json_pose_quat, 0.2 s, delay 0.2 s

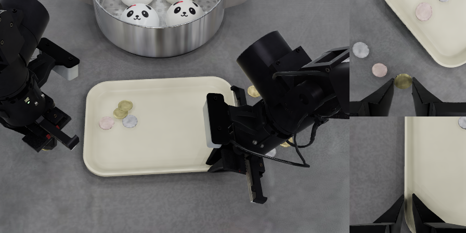R 267 -51 20, 1 52 -85, 100 -2 0, 10. L 315 193 45, 2 -8 -100, -68 -73 5, 23. Camera -33 31 620, 54 -4 -84, -8 -100 0
{"right": {"position": [0.267, -0.051, 0.020], "rotation": [0.190, -0.690, -0.672, -0.192], "gripper": 0.010}, "left": {"position": [0.315, 0.193, 0.045], "rotation": [0.035, 0.930, -0.364, 0.024], "gripper": 0.023}}

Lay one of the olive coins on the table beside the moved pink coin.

{"right": {"position": [0.267, -0.051, 0.021], "gripper": 0.003}, "left": {"position": [0.308, 0.215, 0.014], "rotation": [0.035, 0.887, -0.459, 0.029], "gripper": 0.018}}
